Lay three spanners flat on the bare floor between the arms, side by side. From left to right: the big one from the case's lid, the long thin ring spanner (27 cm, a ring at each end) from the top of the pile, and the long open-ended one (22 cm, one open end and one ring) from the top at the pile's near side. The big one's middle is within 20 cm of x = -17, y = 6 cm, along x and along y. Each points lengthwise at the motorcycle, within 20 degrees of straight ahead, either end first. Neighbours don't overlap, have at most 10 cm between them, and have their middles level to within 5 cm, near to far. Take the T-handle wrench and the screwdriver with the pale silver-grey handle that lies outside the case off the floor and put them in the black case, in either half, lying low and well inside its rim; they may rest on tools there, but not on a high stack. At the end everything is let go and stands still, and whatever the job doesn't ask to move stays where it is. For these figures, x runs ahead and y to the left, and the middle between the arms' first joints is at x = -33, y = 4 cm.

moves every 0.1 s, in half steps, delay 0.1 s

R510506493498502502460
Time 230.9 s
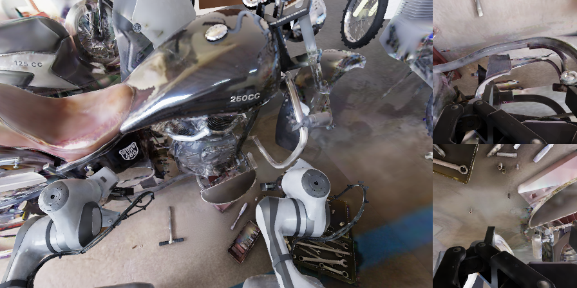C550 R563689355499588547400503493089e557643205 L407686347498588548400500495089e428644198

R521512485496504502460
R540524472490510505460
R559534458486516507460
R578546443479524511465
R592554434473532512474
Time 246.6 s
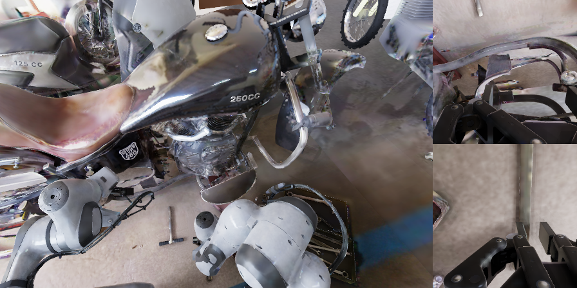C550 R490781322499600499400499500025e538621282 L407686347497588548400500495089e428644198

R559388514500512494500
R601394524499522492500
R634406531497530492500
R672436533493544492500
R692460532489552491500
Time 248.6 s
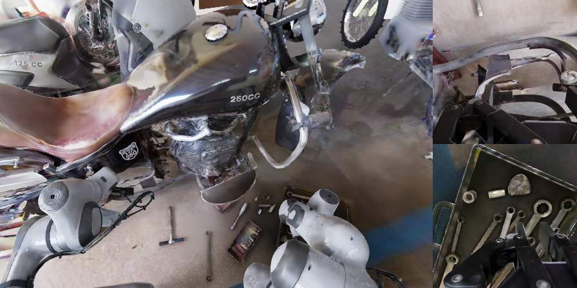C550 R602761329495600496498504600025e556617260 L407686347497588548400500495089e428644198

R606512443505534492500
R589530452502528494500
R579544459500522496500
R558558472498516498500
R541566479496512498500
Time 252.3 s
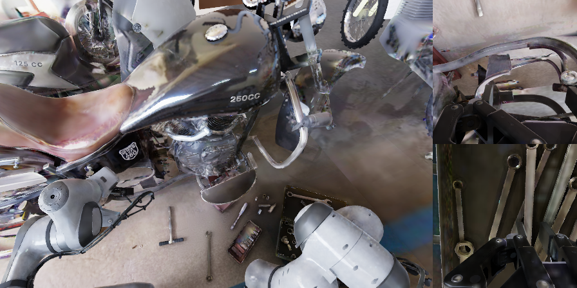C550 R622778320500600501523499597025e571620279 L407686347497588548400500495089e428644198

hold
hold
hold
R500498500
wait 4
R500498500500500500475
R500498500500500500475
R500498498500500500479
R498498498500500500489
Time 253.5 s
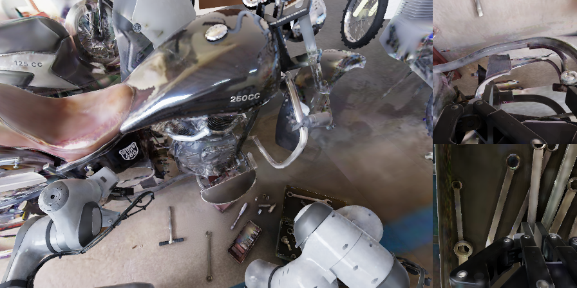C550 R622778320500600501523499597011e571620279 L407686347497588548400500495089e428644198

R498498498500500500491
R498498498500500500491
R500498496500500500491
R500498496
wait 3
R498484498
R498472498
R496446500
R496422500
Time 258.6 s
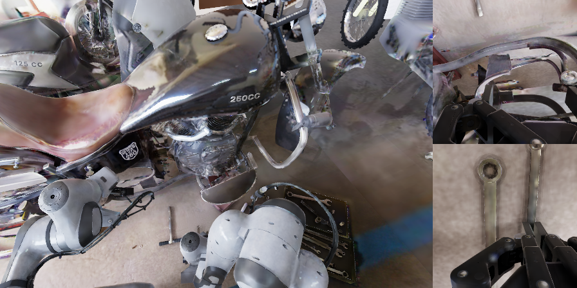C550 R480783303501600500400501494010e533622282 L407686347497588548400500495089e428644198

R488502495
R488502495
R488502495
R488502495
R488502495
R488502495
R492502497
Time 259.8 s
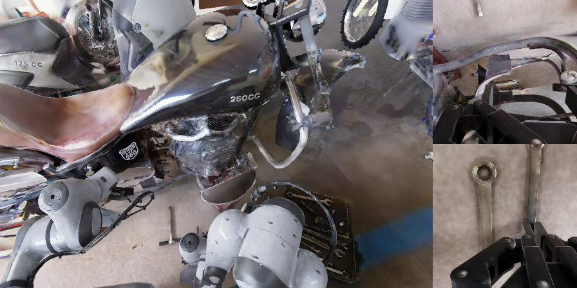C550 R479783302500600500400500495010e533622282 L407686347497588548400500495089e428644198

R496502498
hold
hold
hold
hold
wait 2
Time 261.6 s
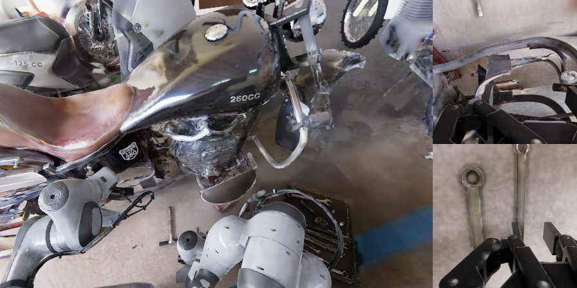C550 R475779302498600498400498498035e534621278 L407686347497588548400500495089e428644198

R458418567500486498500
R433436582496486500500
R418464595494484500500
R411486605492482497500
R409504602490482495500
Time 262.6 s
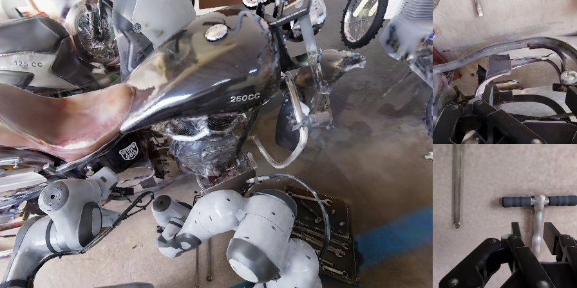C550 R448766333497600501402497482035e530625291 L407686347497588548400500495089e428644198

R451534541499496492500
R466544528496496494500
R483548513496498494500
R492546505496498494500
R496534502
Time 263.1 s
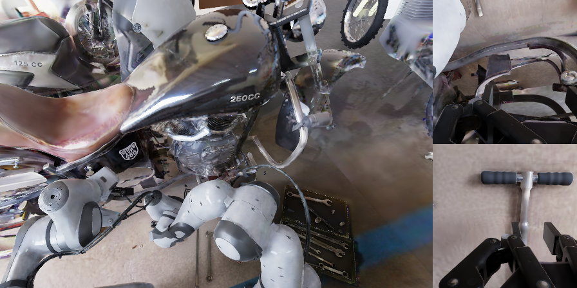C550 R441773340499600500402499480035e523633302 L407686347497588548400500495089e428644198

R496522500
R498508500
hold
R500496500
R500494500
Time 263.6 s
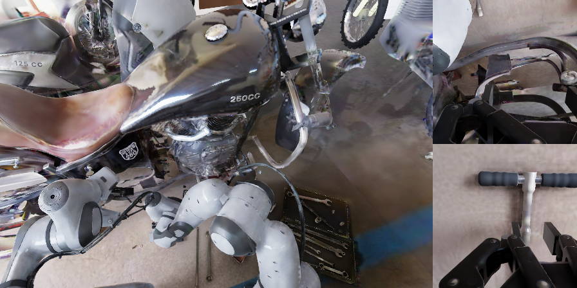C550 R440777340500600500402500480035e521635304 L407686347497588548400500495089e428644198

R500496500
R500496500
R500496500
R502496500
R502496500
R502496500
R502496500
R502496498
R502498498
R502498498
R504498498
R504498498
R504498500
R504498498
R504498498
R502498498
R502498498
R502498498
R504498498
R504498500
R504498500
R506502496
R510506495500502500500
R513510491
R513510491
R511514491
R506516494
R504516494
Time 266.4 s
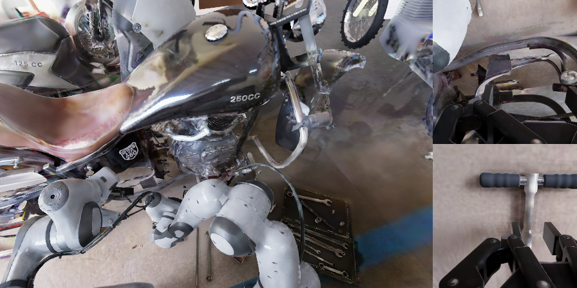C550 R441778340501600500402501480035e521636304 L407686347497588548400500495089e428644198

R504518494
R504520494
R502518496
R502520496
R502520496
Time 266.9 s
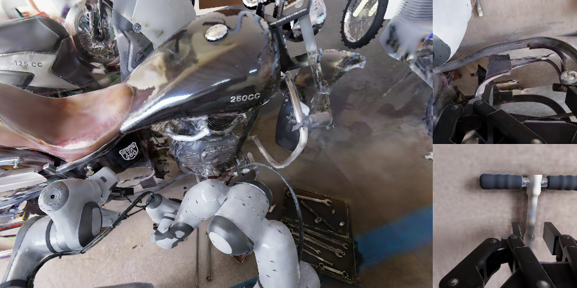C550 R441781340501600500402501480035e520637305 L407686347497588548400500495089e428644198

R500516496
R500514496
R500512496
R500512496
R500512498
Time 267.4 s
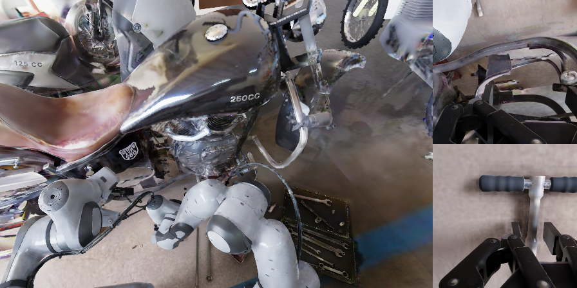C550 R442783340501600500402501480035e519638306 L407686347497588548400500495089e428644198

R500514498
R498514498
R498514498
R498514498
R498512498
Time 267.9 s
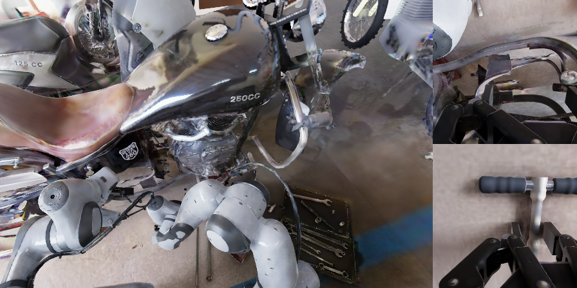C550 R442784340501600500402501480035e518638307 L407686347497588548400500495089e428644198

R498512498
R500500500
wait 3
R500500500500500500465
R500498500500500500465
R502498500500500500469
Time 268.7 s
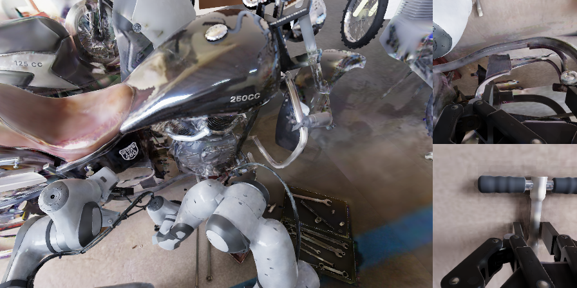C550 R442784340501600500402501480027e518638307 L407686347497588548400500495089e428644198

R502500498500500500479
R504500498500500498486
R504500498500500498486
R504488498500500498486
R504474498
R504448498500502498490
R506422496500504498490
R525392492498510498490
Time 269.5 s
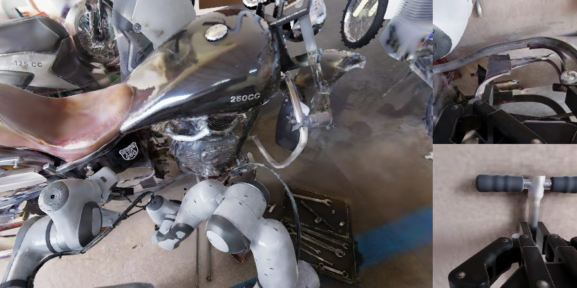C550 R441783340500600501402500481015e519637305 L407686347497588548400500495089e428644198

R543372485498516498490
R590372474496522496490
R631378464496526494490
R673406455497534492490
R698428448497540492490
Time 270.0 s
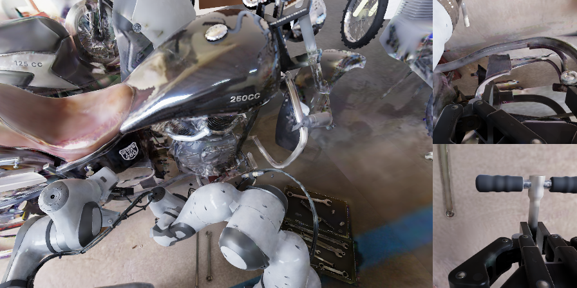C550 R448765340500600499400500496015e528627294 L407686347497588548400500495089e428644198

R712452443497546492490
R716468442497550490490
R718476446497556490490
R716480450499560492490
R711480461499566492490
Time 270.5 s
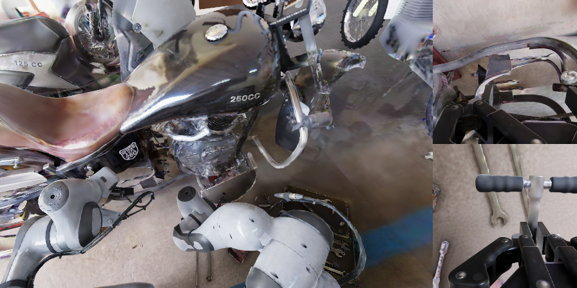C550 R483760333504600495404505528015e542618272 L407686347497588548400500495089e428644198

R708480471498570494490
R703480489498574496490
R698482503498576498490
R691484516500578498490
R685486526500578500490
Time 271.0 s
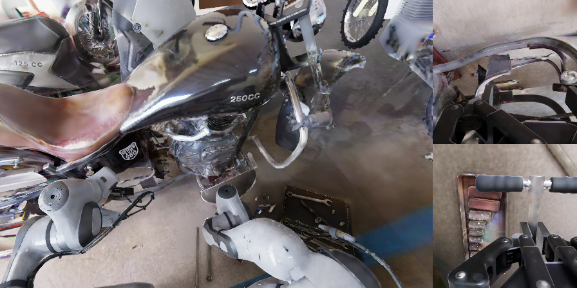C550 R520759332504600491426509567015e551618255 L407686347497588548400500495089e428644198

R684488532500576500490
R684490534500576498490
R685492522502574498490
R686492512502572498490
R683494494504570498490
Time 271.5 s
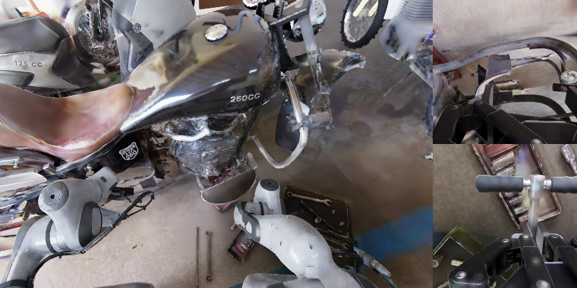C550 R555758338499600491467508594015e551618252 L407686347497588548400500495089e428644198

R682496478506568496490
R677498457508566497490
R672498441508562497490
R661500430506556496490
R653500426506550494490
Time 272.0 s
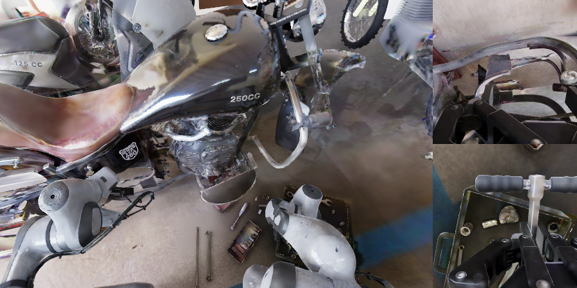C550 R589757333497600496509504600015e550618253 L407686347498588548400500495089e428644198

R639506429504542494490
R629512432504538494490
R612530441502530496490
R601544450500524498490
R580560465498518498490
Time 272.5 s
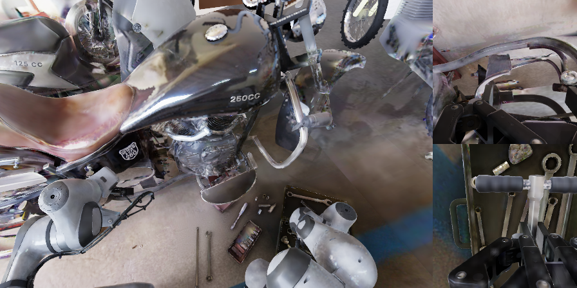C550 R613759320499600501537499593015e552618255 L407686347498588548400500495089e428644198

R564574474498512500490
R543578485496506500490
R529576492
R518564497
R514552501
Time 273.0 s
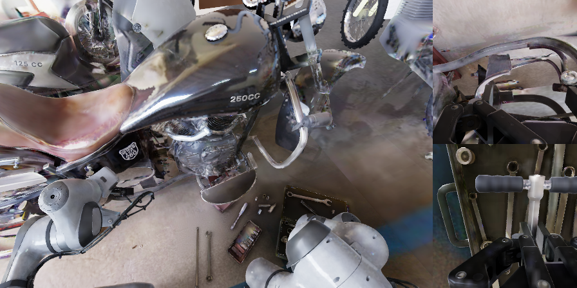C550 R621771316501600500545500589015e564618268 L407686347498588548400500495089e428644198

R512536503
R510524505
R508514505
R506506504
R506502504
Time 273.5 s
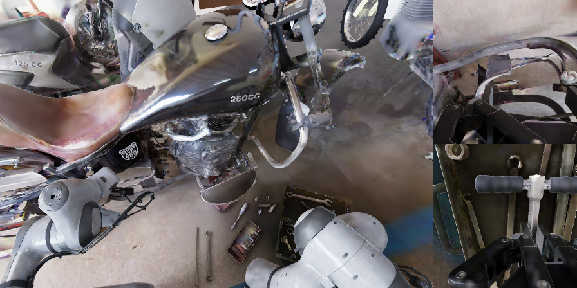C550 R622777315500600499545501589015e570619275 L407686347497588548400500495089e428644198

R504502504
R504502502
R504502502
R504502502
R504502502
R504502502
R504502502
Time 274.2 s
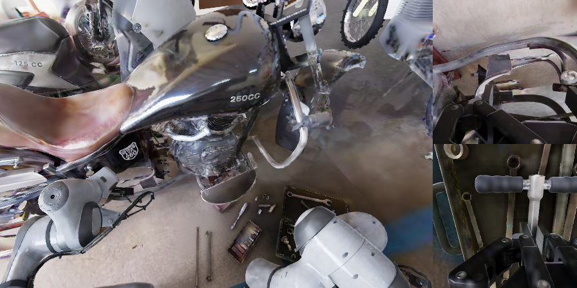C550 R622777315500600499545501589015e570619276 L407686347497588548400500495089e428644198

hold
hold
hold
hold
hold
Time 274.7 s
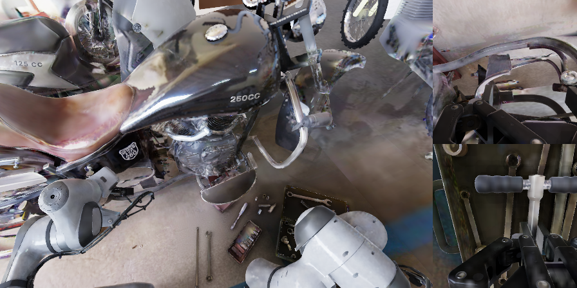C550 R623777316500600500543500590015e570619276 L407686347497588548400500495089e428644198

R498500500500500500520
R498498500500500500520
R498498500500502500520
R498498500500502500510
R498486500
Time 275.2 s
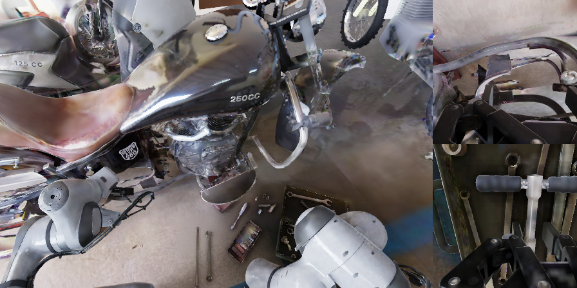C550 R623777316500600500543500590034e570619276 L407686347497588548400500495089e428644198

R498476500
R498452500
R494430500500500502500
R499412520498498502500
R503402540
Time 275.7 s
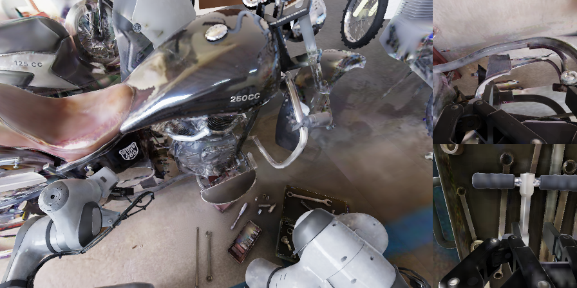C550 R624773318500600501542499591035e568619274 L407686347498588548400500495089e428644198

R511416577496496500500
R515438607494494498500
R522464632494490500500
R527486648492490499500
R533504650492490503500
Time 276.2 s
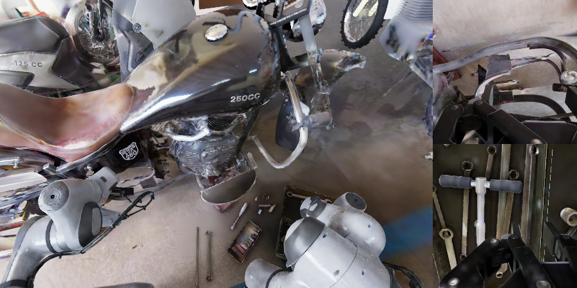C550 R628760335502600503536497593035e564618272 L407686347498588548400500495089e428644198

R537514649490492503500
R537516641492492505500
R538516633492492505500
R535514618494494506500
R531514608494494506500
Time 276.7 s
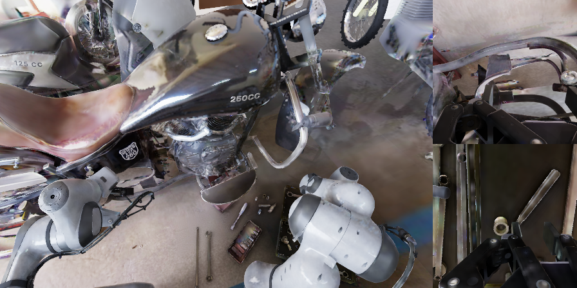C550 R633760363503600502529497596035e572623289 L407686347498588548400500495089e428644198

R526524590494494506500
R523532578494496506500
R517546553494496506500
R510554535494498506500
R505552514494498504500
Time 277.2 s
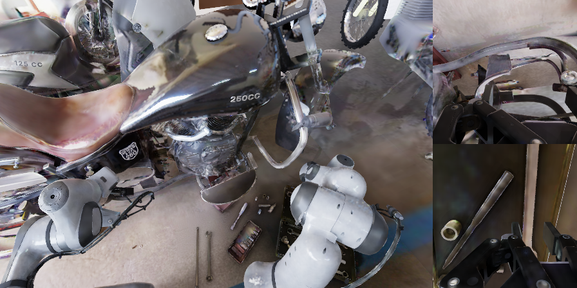C550 R638765379502600502525498597035e578630302 L407686347498588548400500495089e428644198

R504546504
R502532502
R502520500
R500508500
hold
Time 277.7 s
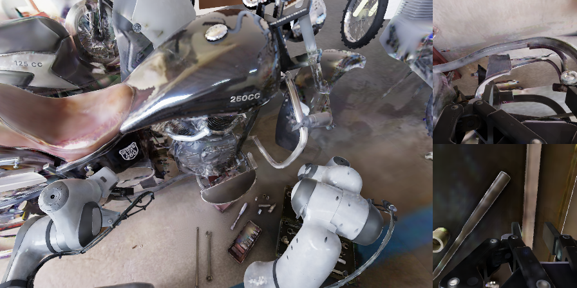C550 R638773380500600499525500597035e581635308 L407686347498588548400500495089e428644198

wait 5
R498504496
R496510494
R496510494
R498516494
R498520494
R500520496
R500518496
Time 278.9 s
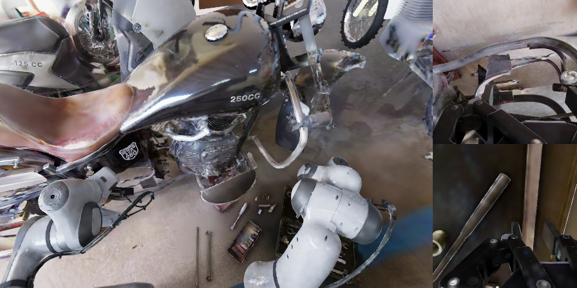C550 R638774381500600499525501597035e582635308 L407686347498588548400500495089e428644198

R500516496
R500514498
R500514498
R500514498
R500516498
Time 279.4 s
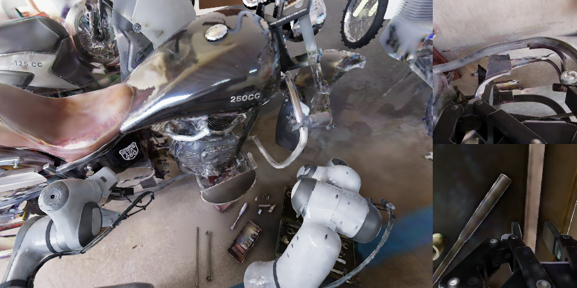C550 R638776380500600499525501597035e582636309 L407686347498588548400500495089e428644198

R502516498
R502516498
R502514498
R502514498
R502516498
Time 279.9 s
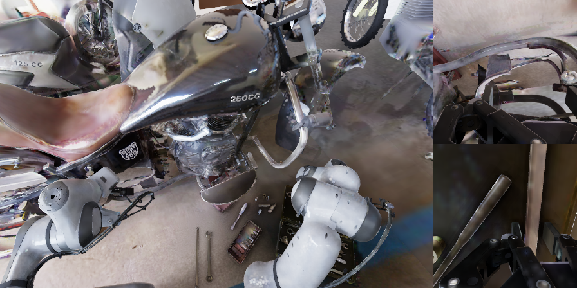C550 R638778380500600499525501597035e583637310 L407686347498588548400500495089e428644198

R502518498
R500520498
R500522496
R500500500
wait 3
R500500500500500500466
R500498500500500500466
R500498498500500500469
R500500498500500500479
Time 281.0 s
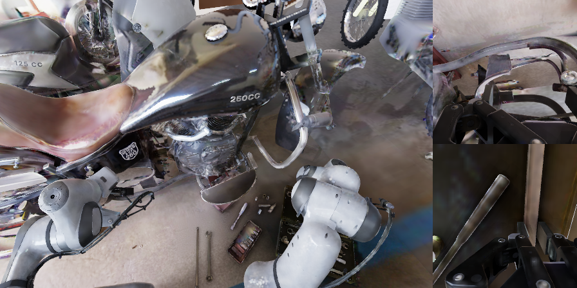C550 R638777381500600500525500597019e583637310 L407686347498588548400500495089e428644198

R500500498500500500484
R500500498500500500484
R500486498500500500484
R500474498
R498446498
R498420496
R486396471498494502490
R473382448496488502490
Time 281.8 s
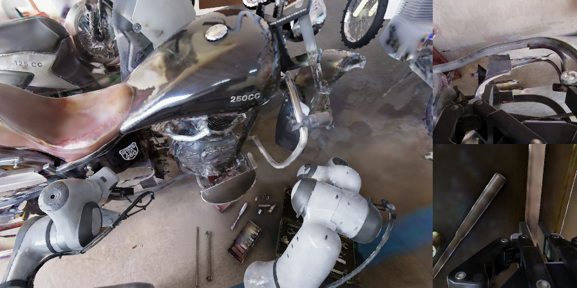C550 R638773382501600501525499597016e581635307 L407686347498588548400500495089e428644198

R448398403496480502490
R425420361494474502490
R390448339492466501490
R362468333490460501490
R335476357490456501490
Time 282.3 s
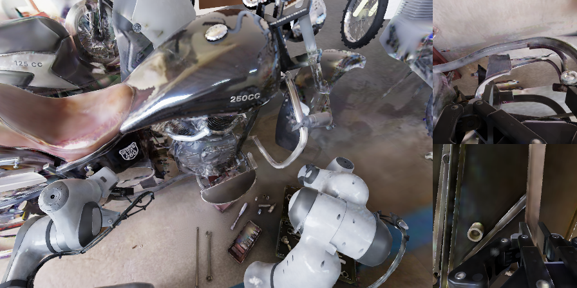C550 R629760368498600499511501599016e573625293 L407686347498588548400500495089e428644198

R317478384492452499490
R307478414494446498490
R306480430496444498490
R310480436496440498490
R316482438496440498490
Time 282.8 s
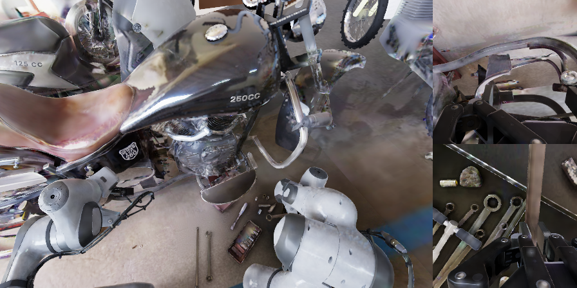C550 R595760352497600492480507598016e560618275 L407686347498588548400500495089e428644198

R317482440498438498490
R319482440498438498490
R320482436498436498490
R322482431500436498490
R324482427502436498490
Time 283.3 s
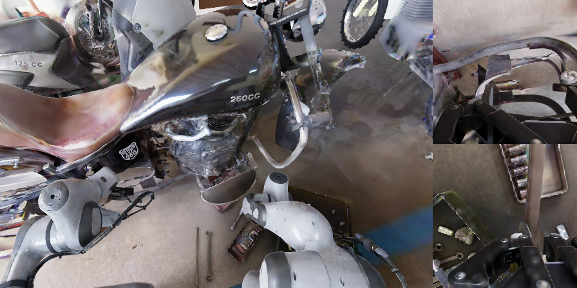C550 R559760344501599489443510582016e551617262 L407686347498588548400500495089e428644198

R328482425504438498490
R330482427506438500490
R330484431506438500490
R330486437508440503490
R327488445508442505490
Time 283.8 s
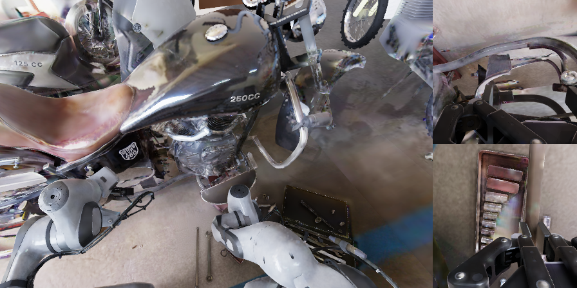C550 R524759332505600492415508552016e550618251 L407686347498588548400500495089e428644198

R323490451508444506490
R318490458507448508490
R318500460503452508490
R320510460501458508490
R334528463499466508490
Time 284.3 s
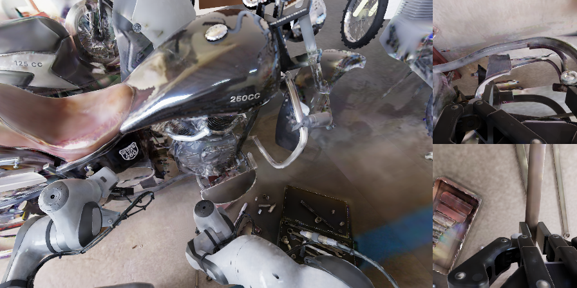C550 R493757322504600500402504519016e549618252 L407686347498588548400500495089e428644198

R344542466498470506490
R369562474498476504490
R387578479498482502490
R415588487496488502490
R436594494496492502490
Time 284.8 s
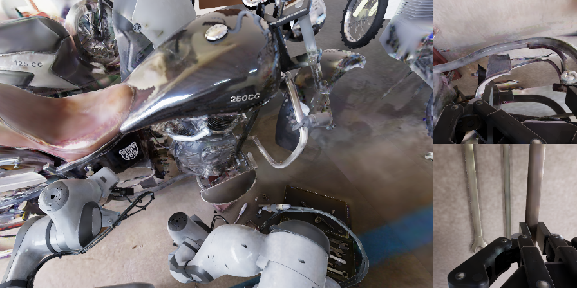C550 R470765315501600502400501499016e539619269 L407686347498588548400500495089e428644198

R456588499496496504490
R470582504
R480566507
R484554505
R486536503
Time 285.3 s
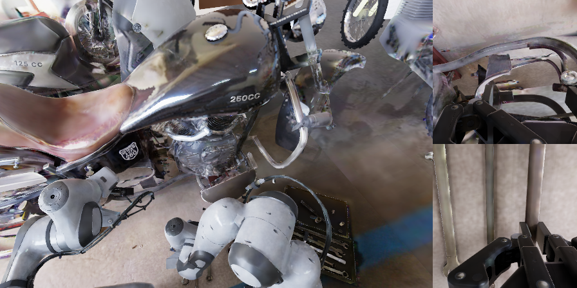C550 R465780314500600499400500494016e531624289 L407686347498588548400500495089e428644198

R486524503
R488512505
R490504505
R492500505
R492498505
